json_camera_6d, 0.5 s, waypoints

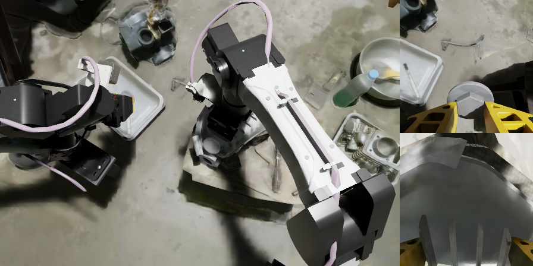R 75 -34 634, 4 29 96, 55 -80 22, 65. L -182 -77 666, 39 -31 87, 92 20 -34, 21. Camera 1064, 0 -27 -96
{"right": {"position": [0.075, -0.034, 0.634], "rotation": [-0.832, -0.521, 0.189, 0.553, -0.803, 0.221], "gripper": 0.065}, "left": {"position": [-0.182, -0.077, 0.666], "rotation": [0.070, -0.930, -0.361, 0.916, 0.203, -0.345], "gripper": 0.021}}

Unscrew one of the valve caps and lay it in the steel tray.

{"right": {"position": [0.068, -0.034, 0.633], "rotation": [-0.981, -0.182, 0.065, 0.193, -0.944, 0.266], "gripper": 0.024}, "left": {"position": [-0.229, -0.100, 0.723], "rotation": [0.306, -0.920, -0.246, 0.884, 0.370, -0.285], "gripper": 0.000}}
